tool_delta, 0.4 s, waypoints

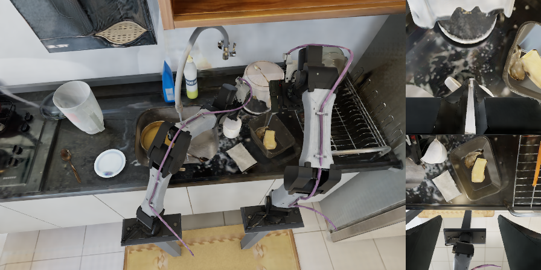R 264 664 499, -5 88 47, 100 2 8, 87. L 135 864 645, 57 56 61, 74 -2 -67, 7. Camera 983, -2 85 52, 100 2 0

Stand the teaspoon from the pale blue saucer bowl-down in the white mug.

R500500500 L480503508500495500526
